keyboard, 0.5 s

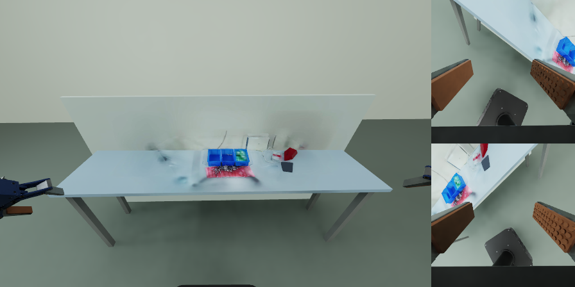R 507 303 233, -4 84 55, 76 38 -53, 75. L -484 365 263, 1 83 55, 81 -33 48, 75. Base. Camera 696, 0 54 84, 100 0 0

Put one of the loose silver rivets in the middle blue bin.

B 24 6 0.0
